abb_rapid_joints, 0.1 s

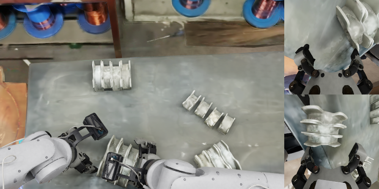R joints -6 -63 3 -119 -31 10 70, 346 57 53, 33 41 -85, 95 -17 28, 121. L joints 135 29 -129 -125 -5 7 -46, 360 210 43, 24 -20 -95, -75 -66 -4, 120. Camera 186 26 1081, 33 3 -94, 8 -100 0
T_ROB_R: MoveAbsJ [-6.1,-62.7,2.8,-118.9,-31.0,10.4,70.2], vmax, fine, tool0;
T_ROB_R: g_MoveTo 120.6;
T_ROB_L: MoveAbsJ [135.4,29.4,-129.1,-125.1,-4.7,6.8,-45.8], vmax, fine, tool0;
T_ROB_L: g_MoveTo 119.6;

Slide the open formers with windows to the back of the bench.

T_ROB_R: MoveAbsJ [-5.0,-67.6,2.0,-115.5,-33.5,12.2,70.8], vmax, fine, tool0;
T_ROB_L: MoveAbsJ [134.6,27.1,-127.9,-123.3,-3.4,3.2,-46.4], vmax, fine, tool0;
T_ROB_L: g_MoveTo 120.6;
